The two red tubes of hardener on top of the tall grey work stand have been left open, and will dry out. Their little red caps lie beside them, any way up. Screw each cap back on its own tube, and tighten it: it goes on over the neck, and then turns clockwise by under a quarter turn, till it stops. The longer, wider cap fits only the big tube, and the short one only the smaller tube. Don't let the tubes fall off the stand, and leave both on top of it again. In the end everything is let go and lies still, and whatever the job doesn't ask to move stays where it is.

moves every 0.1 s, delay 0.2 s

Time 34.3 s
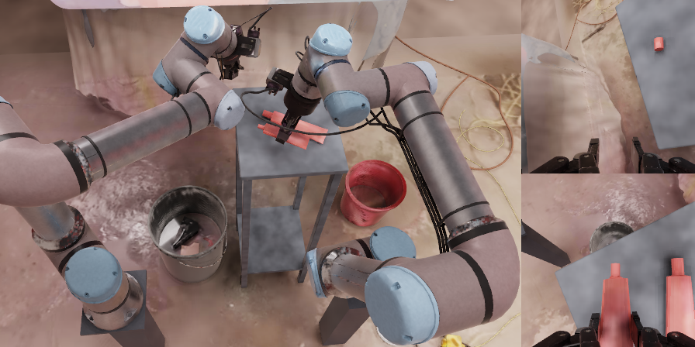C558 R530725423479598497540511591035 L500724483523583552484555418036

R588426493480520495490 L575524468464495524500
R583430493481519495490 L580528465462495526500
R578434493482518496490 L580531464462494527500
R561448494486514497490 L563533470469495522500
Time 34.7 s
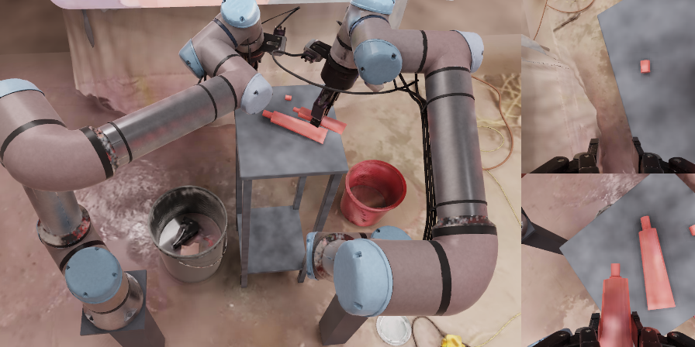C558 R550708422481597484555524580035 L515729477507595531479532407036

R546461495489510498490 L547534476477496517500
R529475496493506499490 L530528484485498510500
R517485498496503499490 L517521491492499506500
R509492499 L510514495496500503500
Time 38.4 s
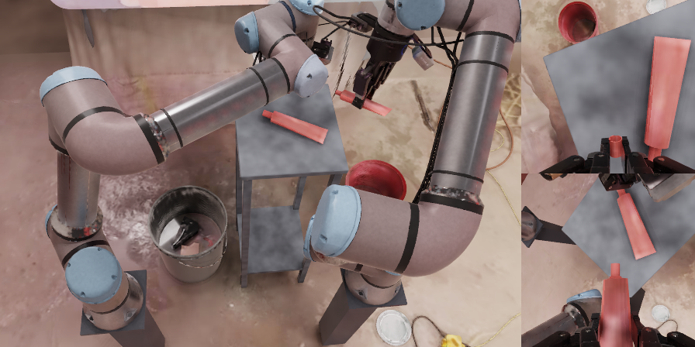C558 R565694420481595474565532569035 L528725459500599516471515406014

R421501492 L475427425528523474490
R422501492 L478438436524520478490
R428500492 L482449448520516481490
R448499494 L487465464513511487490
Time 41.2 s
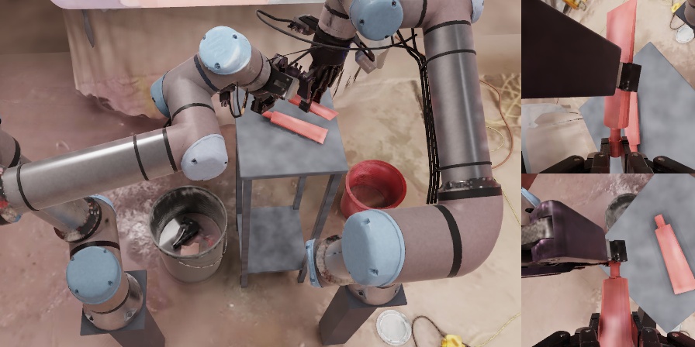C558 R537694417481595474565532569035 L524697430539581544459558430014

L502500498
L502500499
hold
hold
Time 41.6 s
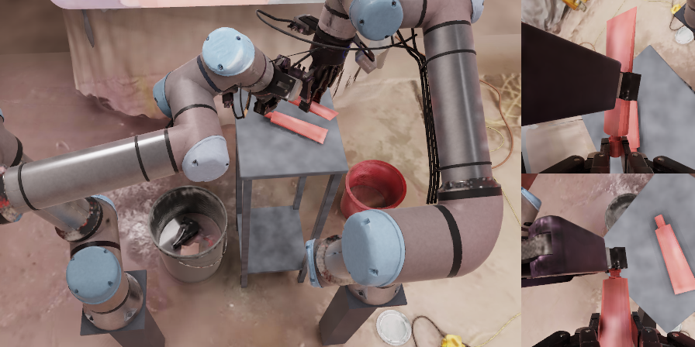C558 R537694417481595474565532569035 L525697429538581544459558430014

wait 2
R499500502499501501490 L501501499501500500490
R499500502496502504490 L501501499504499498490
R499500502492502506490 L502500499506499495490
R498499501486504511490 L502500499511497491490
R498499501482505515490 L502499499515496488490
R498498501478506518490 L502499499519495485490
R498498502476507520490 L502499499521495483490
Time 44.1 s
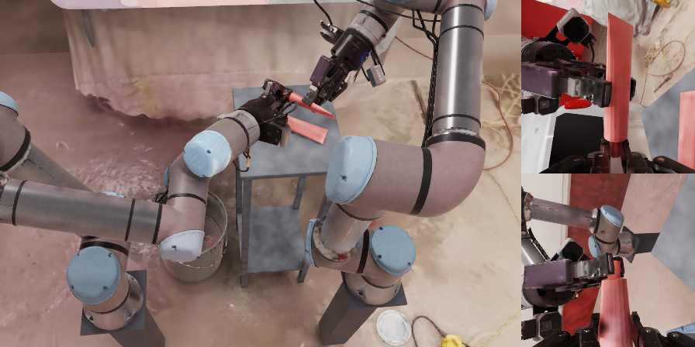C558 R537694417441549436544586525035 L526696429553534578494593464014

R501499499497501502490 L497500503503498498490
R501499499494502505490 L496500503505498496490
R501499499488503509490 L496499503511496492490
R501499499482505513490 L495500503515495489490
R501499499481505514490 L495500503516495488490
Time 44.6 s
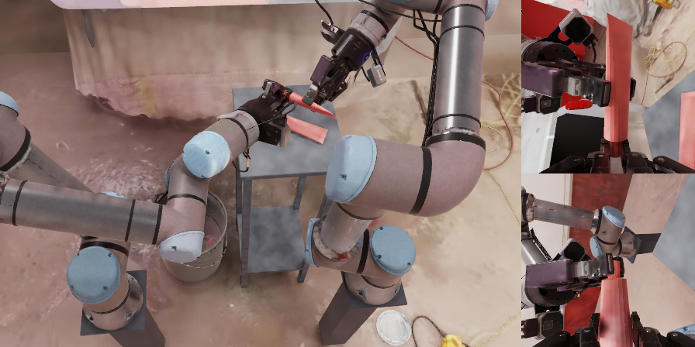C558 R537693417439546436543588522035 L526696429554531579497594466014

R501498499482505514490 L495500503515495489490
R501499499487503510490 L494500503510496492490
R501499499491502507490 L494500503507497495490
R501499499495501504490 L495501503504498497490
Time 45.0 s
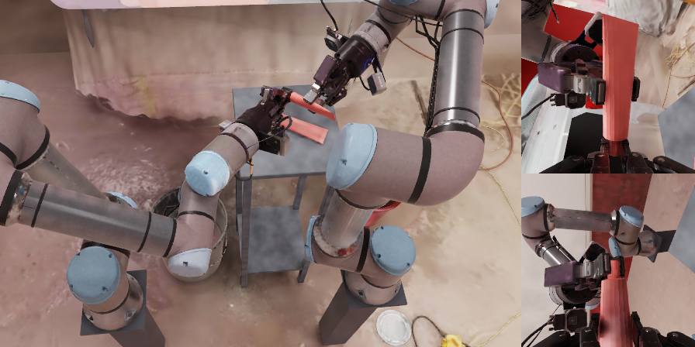C558 R537693417432529433533594508035 L526696429553515583507597478013

R501499499497500502490 L495500503502498498490
L495500503
L495500503
L495500503
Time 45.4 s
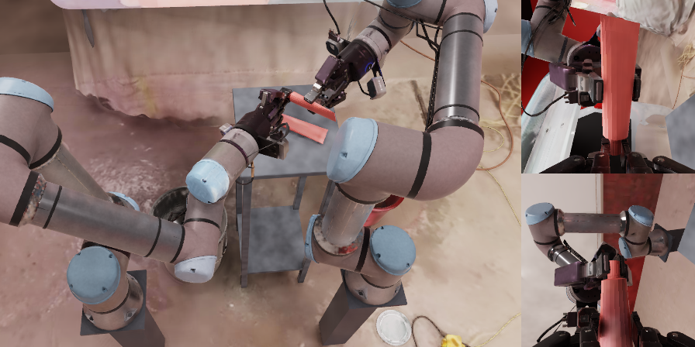C558 R537693417430524433530595504035 L526696429553512584509598481013

L496500503
L496500503
L496500503500499500520
L495500502500499500520
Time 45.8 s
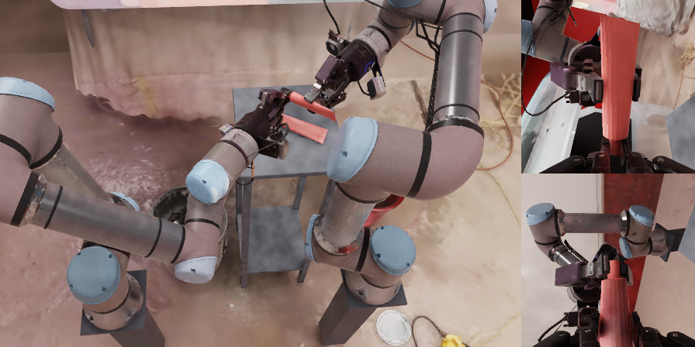C558 R537693417430524432529596503035 L526696429553511584510598481013

L495500502500499500520
L495500502500499500520
L492500494500499500513
L489499486
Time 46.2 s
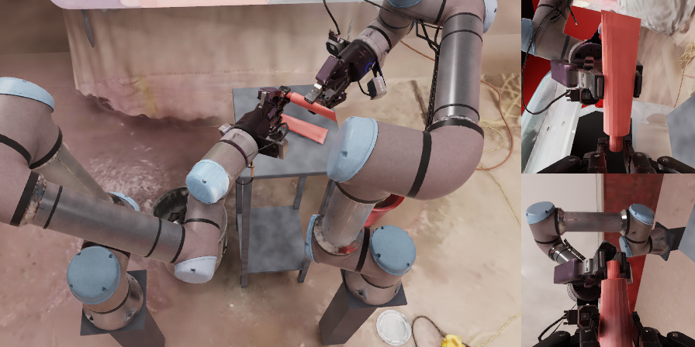C558 R537693417431524432530595503035 L525696430553511584510598481033

R499500500 L476498485
L465497486
R497508502506500497490 L449497503
R494515503511499494490 L436498519
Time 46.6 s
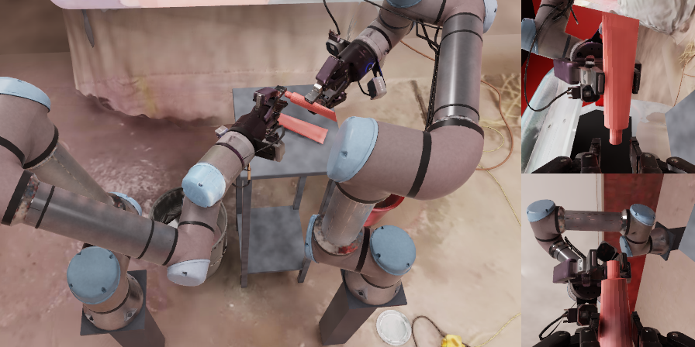C558 R537693417431524432529596503035 L522696427552511585510598481033

R488532506524497487490 L430499532
R483546509535495481490 L428499539
R477559513546493476490 L441500534
R474568516553493472490 L454499527
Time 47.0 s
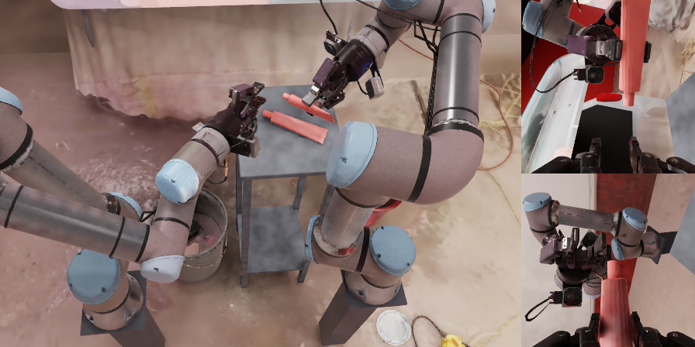C558 R535698418434537435536592515035 L507695432552511585510598481033

R472573518558492470490 L470500517
R471574520560492469490 L483500510
R471572520559492470490 L491500505
R472570521558493471490 L495500502
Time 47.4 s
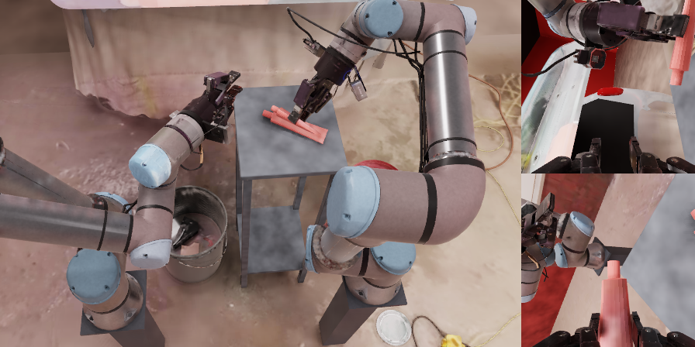C558 R529716421452576456554565554035 L497695438552511585510598481033

R476564518548494477490 L497500501
R480558514540496482490
R486549510527497488490
R491542506517499493490
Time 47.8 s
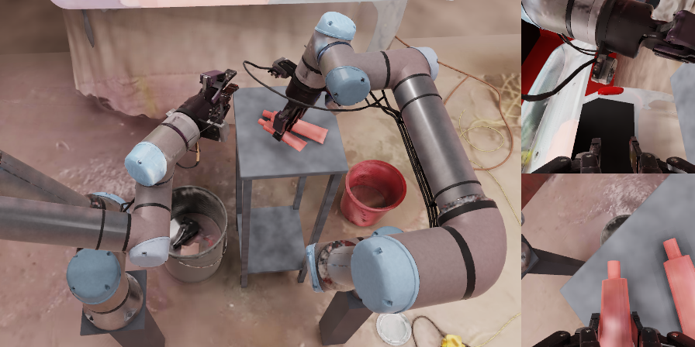C558 R523733426476597492560521577035 L496695439552511585510598481033

R495531503509499496490
R497522501504500498490
R499514500
R499508500
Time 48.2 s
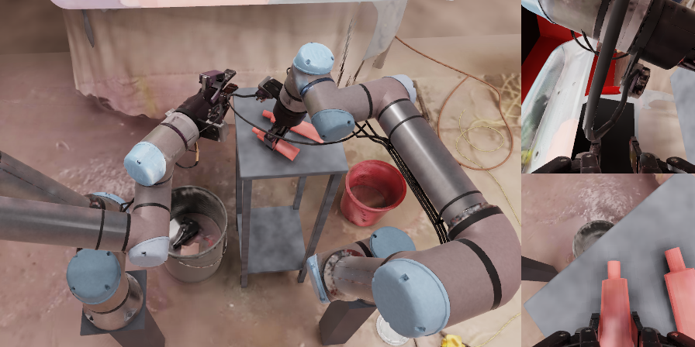C558 R521743427482598505560507580035 L495695439552511585510598481033

R500504500
hold
hold
hold
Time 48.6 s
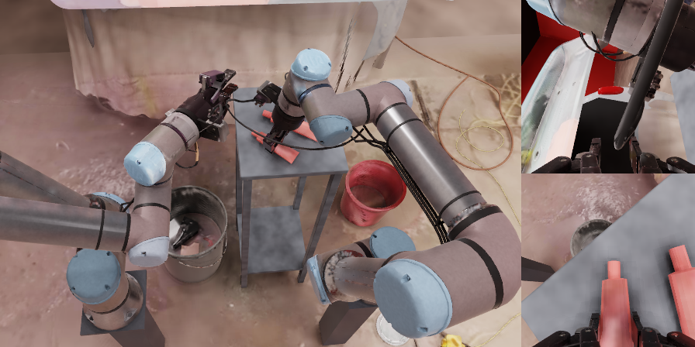C558 R521745427482598506560506580035 L495695439552511585510598481033

R500500501501500500520
R500499501501500500520
R500499500501500500520
R500499500500500500520
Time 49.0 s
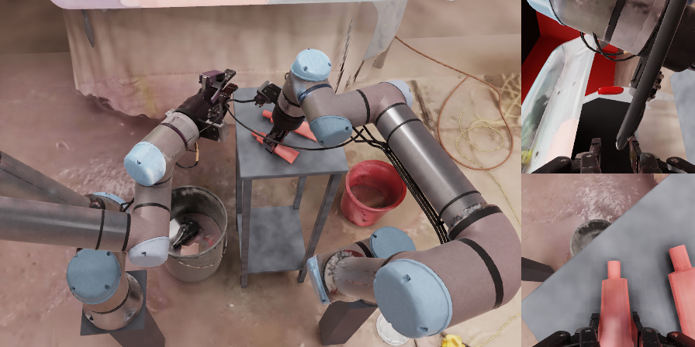C558 R521745427482598506560506580035 L495695439552511585510598481033

R500492500500500500514
R500484500
R500465500
R500447500
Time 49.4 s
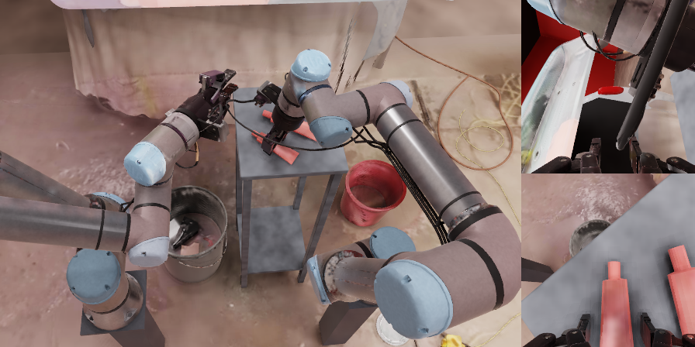C558 R521744427482598506560506580055 L495695439552511585510598481033

R500437500
R500432499
R500441499
R500452499
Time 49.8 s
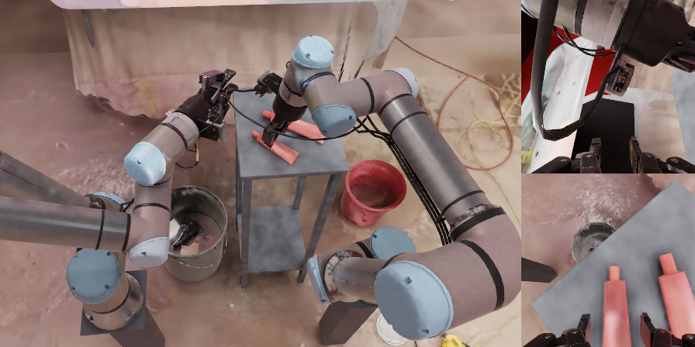C558 R521732427482598506560506580055 L495695439552511585510598481033

R500468499
R500480500
R500489500
R500494500
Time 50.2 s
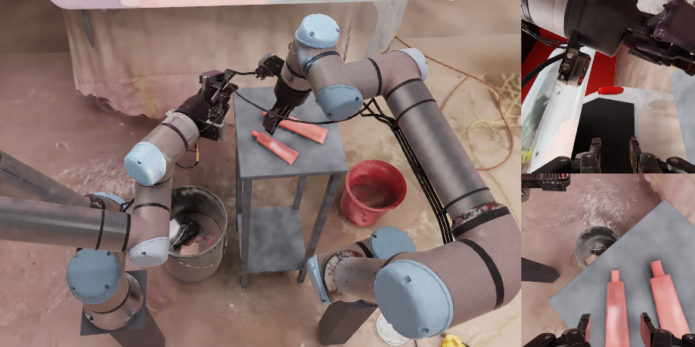C558 R521721427482598506560506580055 L495695439552511585510598481033

R500497500
hold
hold
hold
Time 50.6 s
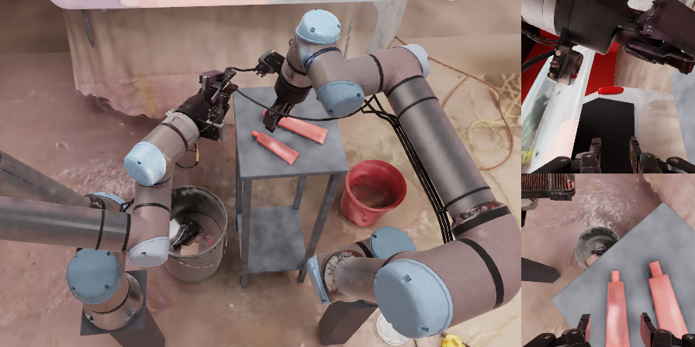C558 R521720427482598506560506580055 L495695439552511585510598481033

hold
hold
hold
hold
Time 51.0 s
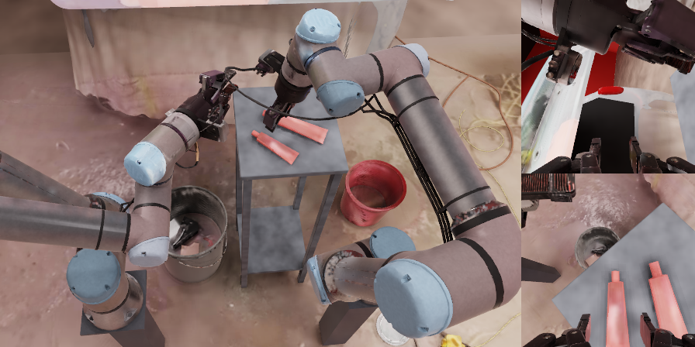C558 R521720427482598506560506580055 L495695439552511585510598481033

hold
hold
hold
hold
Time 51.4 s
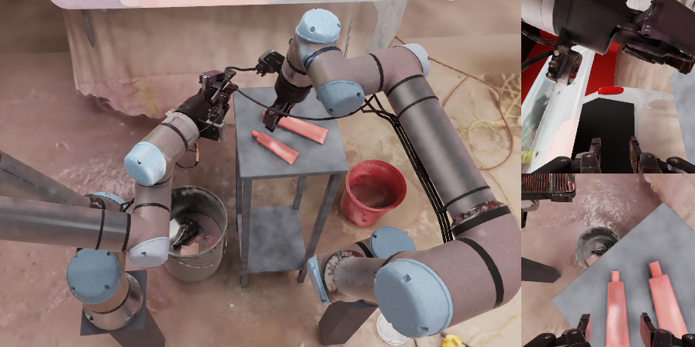C558 R521720427482598506560506580055 L495695439552511585510598481033

hold
hold
hold
hold
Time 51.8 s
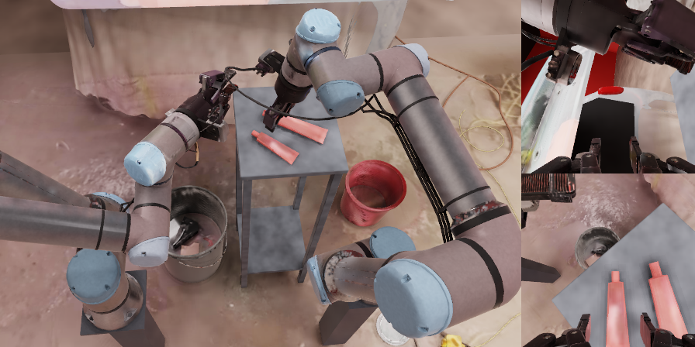C558 R521720427482598506560506580055 L495695439552511585510598481033

done
